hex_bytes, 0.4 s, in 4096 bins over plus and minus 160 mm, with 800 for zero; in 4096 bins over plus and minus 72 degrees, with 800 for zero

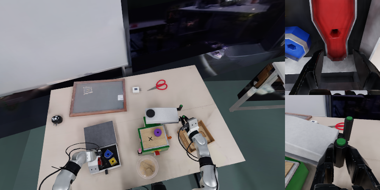R 238 903 368, -36 25 90, 93 0 38, 18. L -262 1031 191, -5 97 24, -98 -1 -18, 45. Camera 1067, 1 87 50, 100 -1 0

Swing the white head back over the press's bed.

7916806208838497D6D9482676D5CC80181C7EE6FE
